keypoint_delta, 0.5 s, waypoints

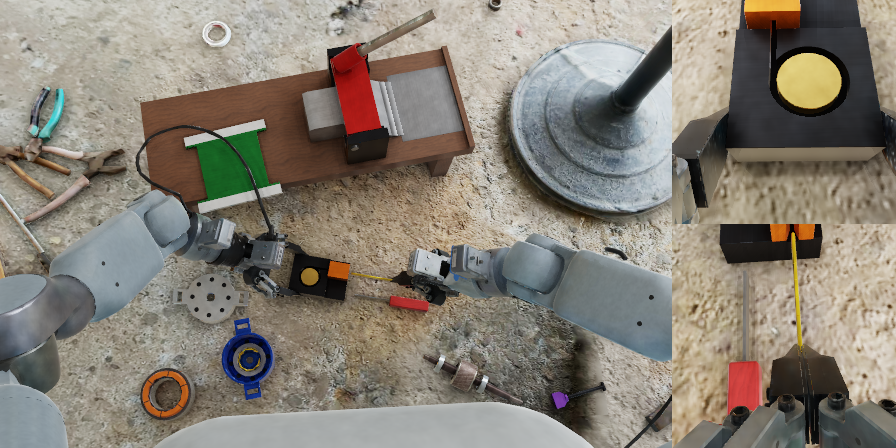R 105 1165 253, -63 77 11, 17 0 99, 2. L -60 1181 267, 74 67 -12, -17 0 -99, 70. Camera 1197, 0 96 29, 100 0 0

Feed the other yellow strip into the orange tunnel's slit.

R495500501502500504500500495 L495504496507500541493501460
